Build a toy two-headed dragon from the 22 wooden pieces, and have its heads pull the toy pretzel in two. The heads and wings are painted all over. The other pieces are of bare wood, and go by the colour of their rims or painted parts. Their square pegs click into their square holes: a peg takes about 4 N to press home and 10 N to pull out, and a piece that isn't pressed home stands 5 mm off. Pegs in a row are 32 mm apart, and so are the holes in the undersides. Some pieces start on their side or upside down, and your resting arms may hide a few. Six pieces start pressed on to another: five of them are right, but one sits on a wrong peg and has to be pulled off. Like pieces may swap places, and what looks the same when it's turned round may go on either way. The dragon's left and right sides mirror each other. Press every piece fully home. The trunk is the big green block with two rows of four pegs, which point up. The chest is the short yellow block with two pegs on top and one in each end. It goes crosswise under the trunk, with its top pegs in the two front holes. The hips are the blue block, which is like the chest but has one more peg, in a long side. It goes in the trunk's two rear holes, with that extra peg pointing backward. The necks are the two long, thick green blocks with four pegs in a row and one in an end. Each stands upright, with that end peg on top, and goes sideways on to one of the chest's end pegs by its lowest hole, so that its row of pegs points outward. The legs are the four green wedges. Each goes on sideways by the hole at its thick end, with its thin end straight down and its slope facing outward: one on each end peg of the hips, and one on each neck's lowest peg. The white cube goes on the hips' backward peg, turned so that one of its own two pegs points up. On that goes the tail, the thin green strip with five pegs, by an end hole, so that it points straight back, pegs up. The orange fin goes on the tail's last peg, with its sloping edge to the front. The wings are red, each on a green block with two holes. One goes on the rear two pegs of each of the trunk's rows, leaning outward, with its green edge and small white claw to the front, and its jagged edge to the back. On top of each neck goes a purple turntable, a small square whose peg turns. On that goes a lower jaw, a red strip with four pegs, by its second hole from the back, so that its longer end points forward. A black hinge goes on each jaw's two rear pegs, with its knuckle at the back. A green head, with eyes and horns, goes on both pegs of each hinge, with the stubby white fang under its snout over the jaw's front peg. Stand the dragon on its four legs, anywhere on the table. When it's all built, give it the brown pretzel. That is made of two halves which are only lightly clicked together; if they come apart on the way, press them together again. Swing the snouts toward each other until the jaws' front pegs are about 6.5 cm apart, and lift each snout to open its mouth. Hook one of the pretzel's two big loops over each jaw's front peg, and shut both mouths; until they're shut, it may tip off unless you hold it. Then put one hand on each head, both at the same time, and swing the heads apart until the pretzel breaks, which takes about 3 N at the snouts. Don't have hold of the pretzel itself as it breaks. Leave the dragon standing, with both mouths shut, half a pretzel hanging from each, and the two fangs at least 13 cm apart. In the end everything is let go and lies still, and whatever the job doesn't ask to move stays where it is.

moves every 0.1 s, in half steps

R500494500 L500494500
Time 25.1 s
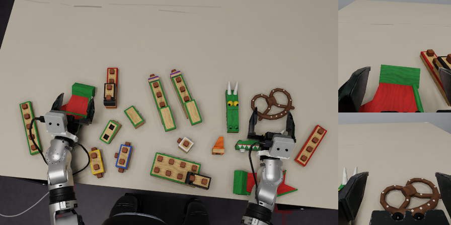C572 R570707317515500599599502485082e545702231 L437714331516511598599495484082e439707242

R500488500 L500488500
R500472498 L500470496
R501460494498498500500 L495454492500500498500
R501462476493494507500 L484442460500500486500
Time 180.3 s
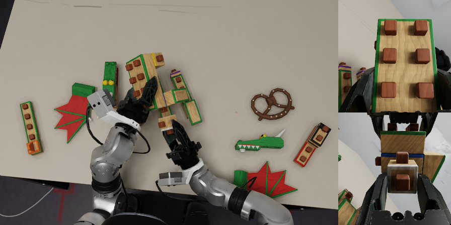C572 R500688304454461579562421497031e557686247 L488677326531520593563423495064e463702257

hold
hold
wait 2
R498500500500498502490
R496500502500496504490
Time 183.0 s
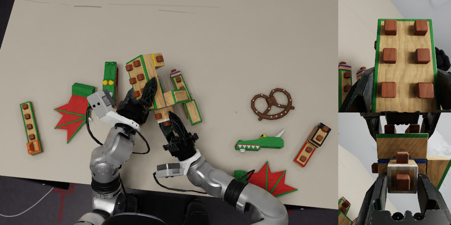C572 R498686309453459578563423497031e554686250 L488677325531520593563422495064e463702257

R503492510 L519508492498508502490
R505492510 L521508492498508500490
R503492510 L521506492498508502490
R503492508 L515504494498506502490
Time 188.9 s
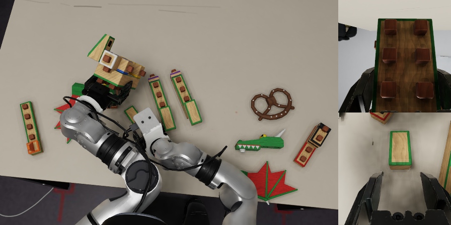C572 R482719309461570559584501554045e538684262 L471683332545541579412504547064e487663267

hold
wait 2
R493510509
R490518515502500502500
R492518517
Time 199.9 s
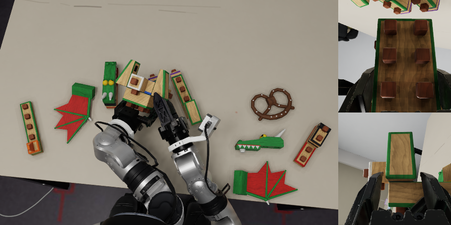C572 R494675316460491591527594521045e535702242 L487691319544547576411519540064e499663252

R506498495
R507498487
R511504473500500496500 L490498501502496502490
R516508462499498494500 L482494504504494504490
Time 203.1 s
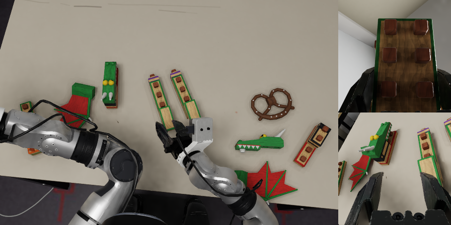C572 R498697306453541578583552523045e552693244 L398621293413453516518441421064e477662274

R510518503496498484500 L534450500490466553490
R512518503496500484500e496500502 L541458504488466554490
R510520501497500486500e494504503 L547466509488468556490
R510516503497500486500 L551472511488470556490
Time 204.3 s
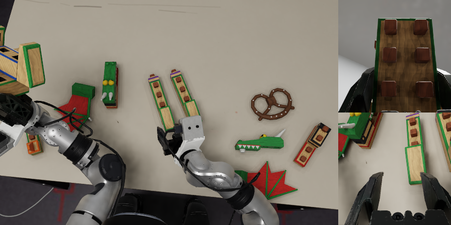C572 R499704305461556573592530526045e552691248 L429619299494400507587491451064e465685273

R512520503496500482500 L584558515484488560490
R512518503496500482500 L584566511484492560490
R513518505496500482500 L581576507484494560490e476552466
R512520503496500482500e491502507 L581582505484496560490e476550462
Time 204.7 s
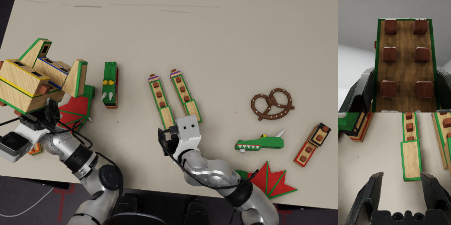C572 R500707305466561571594521527045e551690250 L444632302529406517585517451064e462693267

R510520503496500482500e489504507 L579590502484498558490
R513518505496500480500 L574596496486500556490
R517516508498502480500 L568606493484502554490
R513516507496500480500 L565608489483504552490e470544445
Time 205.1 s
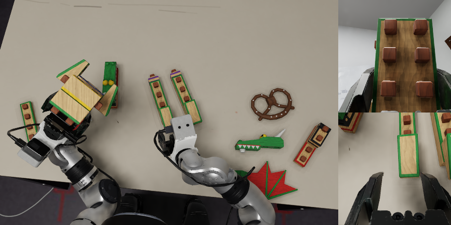C572 R500710305471566569595513528045e549690251 L457650302559423525573538444064e459701259

R511518505496500482500 L559612488481506548490e463542440
R511518505496500482500 L556612482483510548490
R509522505496500484500 L546602477486512540490
R507522509496500484500 L538602478484508540490
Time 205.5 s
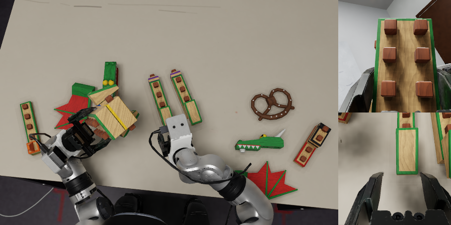C572 R500713305475570567595505530045e548689253 L468670298579445525555548431064e454707250

R505520513499502490500 L519570488489502527490e470512465
R508516517499502494500 L506534495498498514490
R507508513 L492502501504494504490
R507502511 L488496501504492498490
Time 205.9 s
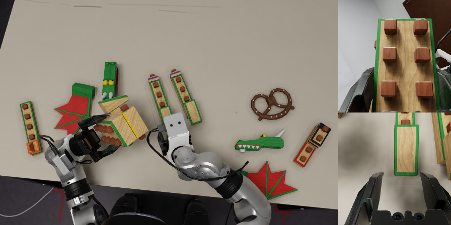C572 R500715306478572566595502530045e547689254 L472677297586454524547550427064e451708246

R507500507 L484496502504490500490
R507498507 L484496504504490500490
R507498507 L486496501502492500490
R507498507 L490498501502494500490
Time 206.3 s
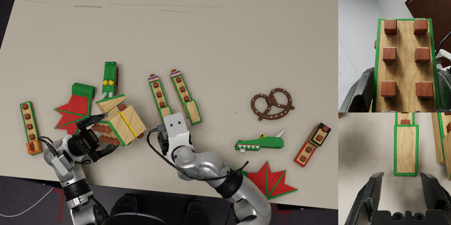C572 R501716306478572566595502530045e547689254 L470677297585453526550550429064e451708246

R505498508 L496498500
R505498506
R502498504
hold
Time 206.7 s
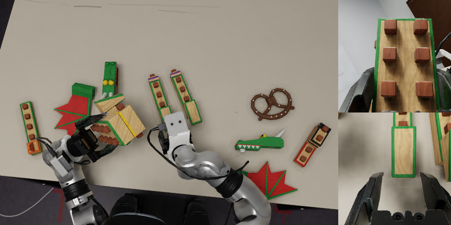C572 R501716307478571567596502529045e547689254 L470677297584453527550550430064e451708246

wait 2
R499508512502502500500
R499518526504502502500
R497524528
R494526523
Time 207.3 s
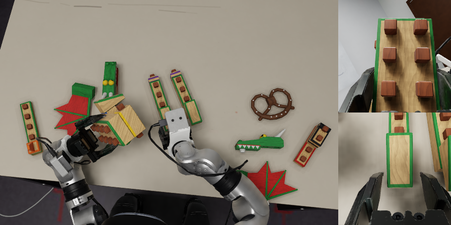C572 R501717310479570568596502528045e546689254 L470677297584453527550551430064e451708246

R492528521
R490530521
R492528521
R494522517
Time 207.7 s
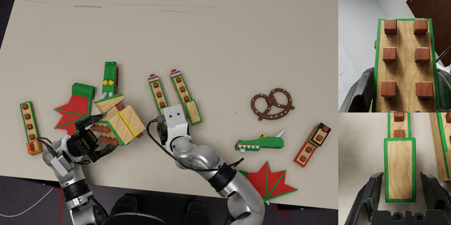C572 R500722315479570568596502528045e543689256 L470677297584453527550551430064e451708246

R495518513
R493516511
R493514509
R493514509
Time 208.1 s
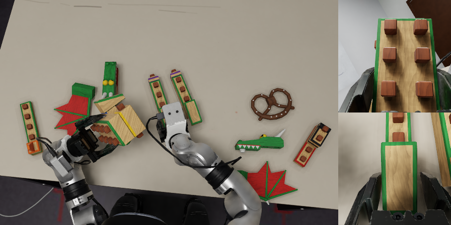C572 R499725317479570568596502528045e542689257 L470677297584453527550551430064e451708246

R495510507
R494510505
R494508505
R494506503
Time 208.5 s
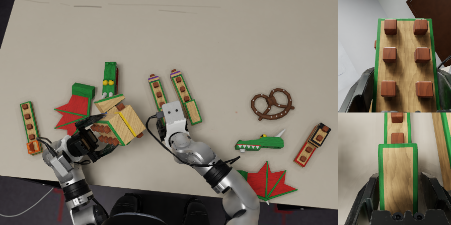C572 R499726318479570568596502527045e541689257 L470677297584453527550551430064e451708246

R494502501
R496502498500498498460
R494500499500498500460
R496502498500500498469
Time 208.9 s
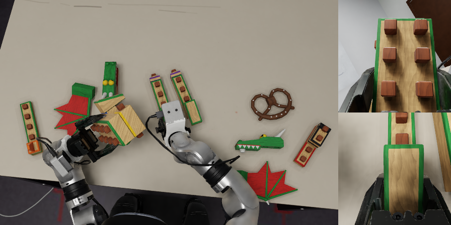C572 R499726318479570568596502528032e541689257 L470677297584453527550551430064e451708246

R496502498500500500470
R498502498500498500470
R498500498
hold
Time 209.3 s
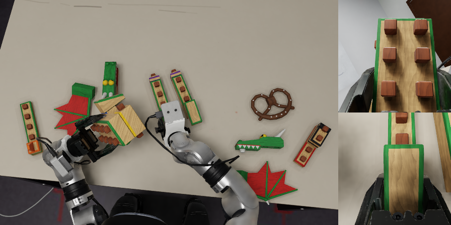C572 R499726318479570569596502528032e540689257 L470677297584453527550551430064e451708246

hold
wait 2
R500494498
R500490498
R500472500
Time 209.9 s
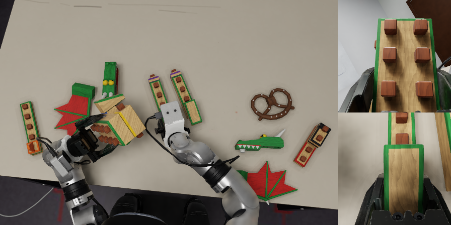C572 R499726318479570568596501529032e541689257 L470677297584453527550551430064e451708246

R500456502 Le473500489
R502432500508494499490 L494504501490496501490e461502478
R503420494516488498490 L490506501482496502490
R507402487528476495490 L486510503468492501490
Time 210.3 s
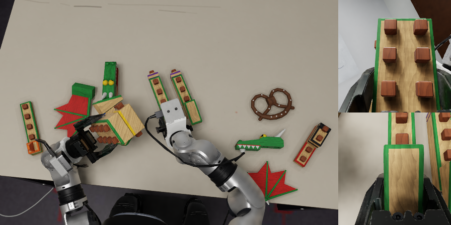C572 R500716317477567570594497534032e545686258 L469678297584457532552546428064e446709242

R504388479536466494490 L479512506460488502490
R505382475544460493490 L480522504452488503490e460498448
R501384470548458495490 L481524506452488501490e463496452
R503388470552460494490 L488526501455492495490
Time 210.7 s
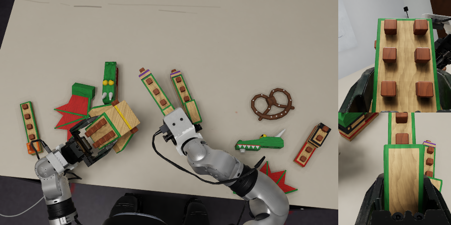C572 R502698312463552577583482553032e555679255 L466682298582469548556526422064e440709235

R505390469556464496490 L494524499460496486490
R505398467558466498490 L502530496464502484490
R504402465560466498490 L507534493468506479490
R502410462562468497490 L517536492471512475490
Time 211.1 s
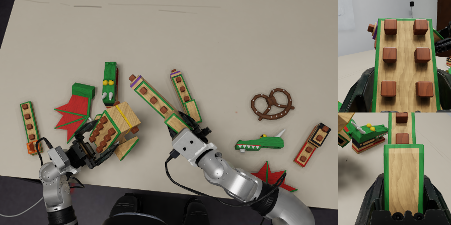C572 R503685306447530580570461561032e564674246 L467687298580472554557504418064e441709231

R500416460564468495490 L523536489473518473490
R493430454564470493490 L531536493475524473490
R491440453565470491490 L537532492477530472490
R484462447563470487490 L546520499477534474490
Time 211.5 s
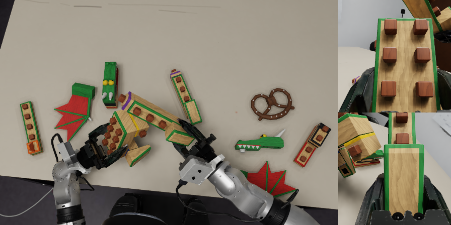C572 R502676298434507575556438555032e568672237 L473692297582467547544484412064e444710232

R480480446562470481490 L553510502477538476490
R472506447554470476490 L555494508476538482490
R471524451549472473490 L556486512475538489490
R479524470532482480490 L537486504481526494490
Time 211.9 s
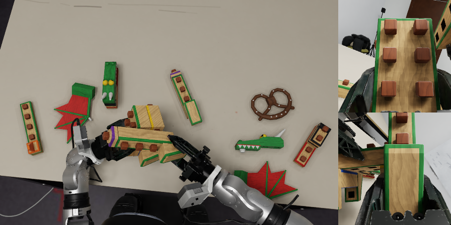C572 R497676289422495562537417541032e569673234 L483691299587464533523469408064e445709239

R487518489517490490490 L520492496488514497490
R498508502506498497490 L503498492494506499490
R500504504 L499494492
R504502504 L495498494
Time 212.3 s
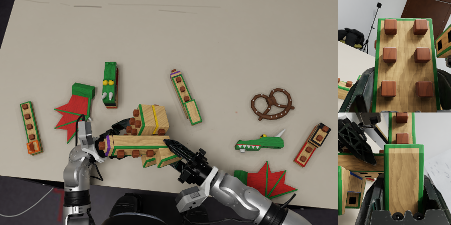C572 R496678288419495559533414538032e569674234 L485690299589466531519465408064e445709240

R504500504 L496498496
R504500504 L496498496
R504500504 L496498496
R502498504 L496498496
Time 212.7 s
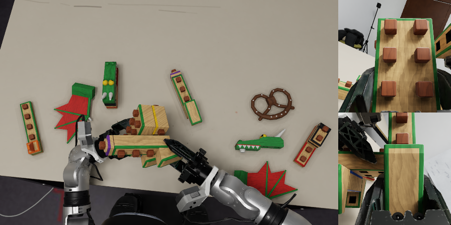C572 R496678288419495559533414538032e569674234 L485690299589465531519465408064e445709240

R502498502
hold
hold
hold
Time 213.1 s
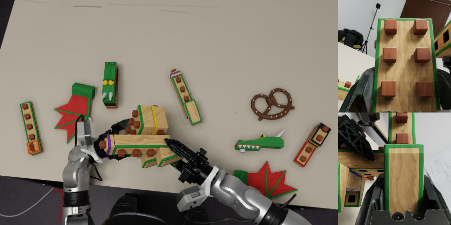C572 R496678288420495559534414538032e569674234 L484690298588465531518465408064e444709240

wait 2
R500500502496504498490
R498502504494506497490
R499504506494504499490
R497504508
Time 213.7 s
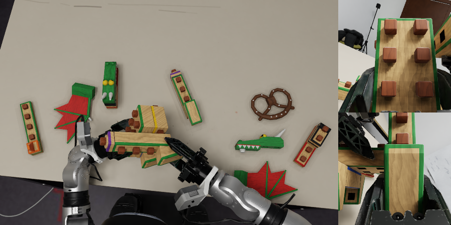C572 R497678289421497562534414538032e568674235 L484690298588465531518465408064e444709240

R497504506
R499504506
R498506504
R498502500
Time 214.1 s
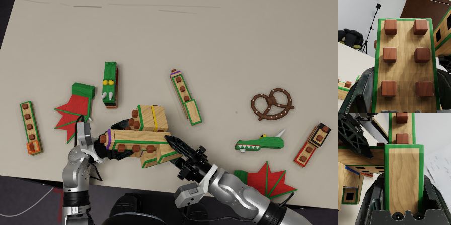C572 R496678290422496562534414538032e568675235 L484690298588465531518465408064e444709240

R496502500
R498504502
R496504504
R499506506
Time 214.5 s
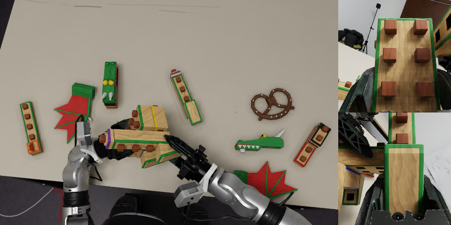C572 R496679290421497562534414539032e568675236 L484690299588465531518465408064e444709240

R497504506
R499504506
R498502504
hold
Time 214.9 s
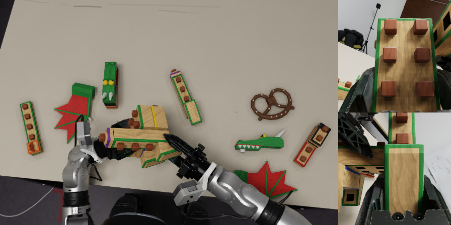C572 R496679291421497562534414539032e567676236 L484690299588465531518465408064e444709240

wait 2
R503506510498502498490 L503496494504504498490
R506512519498506496490 L505490487506508495490
R511516525498508496490 L508486483507510493490
R513520529495512494490 L510482477507514491490
